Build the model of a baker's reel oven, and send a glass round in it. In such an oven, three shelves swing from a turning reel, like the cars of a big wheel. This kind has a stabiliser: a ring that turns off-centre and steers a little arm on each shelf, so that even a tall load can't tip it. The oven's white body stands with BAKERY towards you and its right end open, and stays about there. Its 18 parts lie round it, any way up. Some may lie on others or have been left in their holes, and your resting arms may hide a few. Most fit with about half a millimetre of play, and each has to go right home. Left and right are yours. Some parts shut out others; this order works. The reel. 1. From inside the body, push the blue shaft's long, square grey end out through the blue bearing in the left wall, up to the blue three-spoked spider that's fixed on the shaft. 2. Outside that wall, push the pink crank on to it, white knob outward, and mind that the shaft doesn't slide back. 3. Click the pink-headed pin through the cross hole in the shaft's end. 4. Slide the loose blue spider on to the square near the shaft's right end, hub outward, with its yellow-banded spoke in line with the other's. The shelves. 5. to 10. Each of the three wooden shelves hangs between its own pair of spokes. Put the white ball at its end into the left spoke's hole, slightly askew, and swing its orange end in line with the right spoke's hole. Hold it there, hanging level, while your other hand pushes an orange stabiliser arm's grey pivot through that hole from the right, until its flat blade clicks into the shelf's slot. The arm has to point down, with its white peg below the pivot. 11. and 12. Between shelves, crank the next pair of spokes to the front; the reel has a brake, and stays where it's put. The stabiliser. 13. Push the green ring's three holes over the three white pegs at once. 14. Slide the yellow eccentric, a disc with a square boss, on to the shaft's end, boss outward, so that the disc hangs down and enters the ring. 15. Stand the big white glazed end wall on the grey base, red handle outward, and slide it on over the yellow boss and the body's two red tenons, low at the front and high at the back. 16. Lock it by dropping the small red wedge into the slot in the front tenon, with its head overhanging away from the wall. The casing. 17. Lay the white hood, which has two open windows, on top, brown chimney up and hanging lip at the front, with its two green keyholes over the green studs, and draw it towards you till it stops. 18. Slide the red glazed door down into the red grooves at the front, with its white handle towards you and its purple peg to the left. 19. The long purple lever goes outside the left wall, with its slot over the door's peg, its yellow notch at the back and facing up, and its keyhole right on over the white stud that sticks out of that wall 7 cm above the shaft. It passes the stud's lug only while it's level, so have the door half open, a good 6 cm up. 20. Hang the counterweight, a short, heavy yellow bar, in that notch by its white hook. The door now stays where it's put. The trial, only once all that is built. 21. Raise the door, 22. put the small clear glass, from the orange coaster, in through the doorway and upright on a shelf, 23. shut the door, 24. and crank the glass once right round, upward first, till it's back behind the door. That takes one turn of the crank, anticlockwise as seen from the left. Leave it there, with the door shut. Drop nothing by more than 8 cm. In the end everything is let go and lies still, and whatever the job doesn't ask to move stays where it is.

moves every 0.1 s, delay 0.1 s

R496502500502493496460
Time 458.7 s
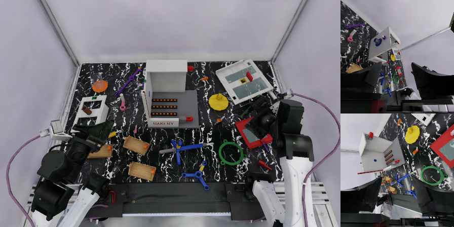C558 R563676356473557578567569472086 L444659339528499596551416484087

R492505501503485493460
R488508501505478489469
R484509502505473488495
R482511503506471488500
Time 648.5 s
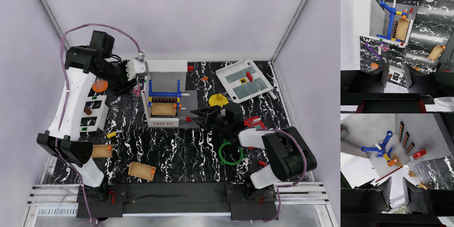C558 R521708378429537560503586450030 L459662381552581527519519404042

L496515541505511495500
L493517546507512494500
L493516542506509495500
L492520542506509495500
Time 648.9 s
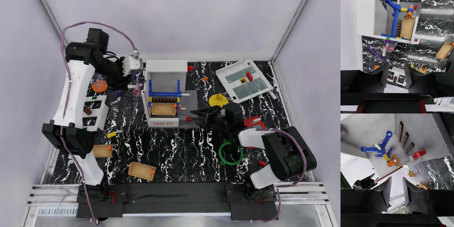C558 R521708378429537560503586449030 L455667389556580524513519403042

L493522540506509494500
L491526542506510494500
L491525537504508494500
L491531535503509494500
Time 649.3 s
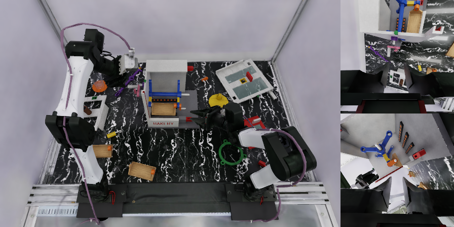C558 R521708378429537560503586449030 L451674398559578522508522403042

L491533533503509493500
L489536533504509492500
L489534529503508493500
L490534525501507493500
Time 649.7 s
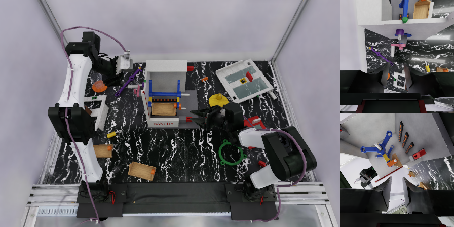C558 R521708378429537560503586449030 L446682405562576520504523403042

L493531521501506493500
L494528518501506492500
L494525516501505493500
L495523514500504493500
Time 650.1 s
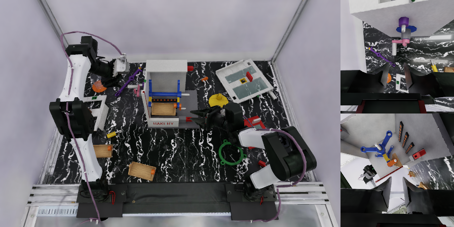C558 R521708378429537560503586449030 L443688409565574518500524403042

L496522512500503493500
L498520511500503494500
L498520510499503494500
L497520510499502494500
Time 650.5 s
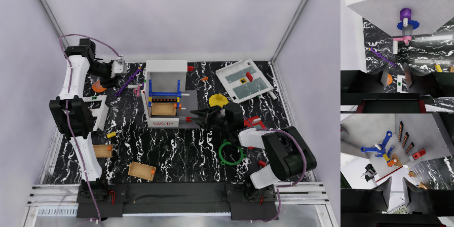C558 R521708378429537560503586449030 L441691411567572518499525403042

L497521510498502494500
L497518510499501494500
L499515508499501495500
L500513507499501495500
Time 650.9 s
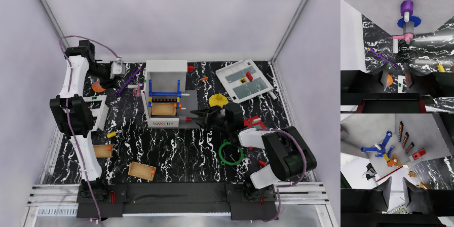C558 R521708378429537560503586449030 L440694412568571517498525403042

L501512506498501495500
L501512505498501495500
L501512505498501495500
L500511505498501496500
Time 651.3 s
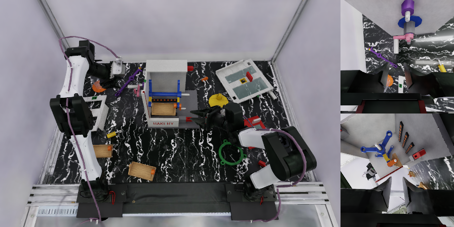C558 R521708378429537560503586449030 L440695413569570517498525403042

L500506503
L501500502
L501495501
L501494501
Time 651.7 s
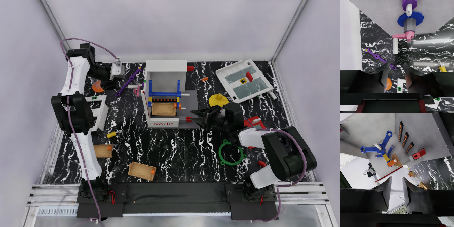C558 R521708378429537560503586449030 L440699413571569515498523403042

L500495501
L500496500
L500497500
L500498499
